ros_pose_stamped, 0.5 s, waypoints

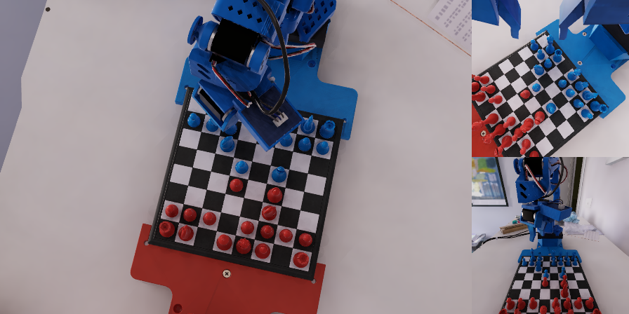R 140 -34 107, 1 0 -100, -77 64 -1, 27. Camera 329 11 701, -23 -5 -97, -20 98 0
pose: {position: {x: 0.1399, y: -0.0343, z: 0.1065}, orientation: {x: -0.423, y: 0.906, z: -0.002, w: 0.005}}
gripper: {position: 0.0268}

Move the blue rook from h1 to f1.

pose: {position: {x: 0.1384, y: -0.0340, z: 0.1065}, orientation: {x: -0.421, y: 0.907, z: -0.002, w: 0.003}}
gripper: {position: 0.0270}
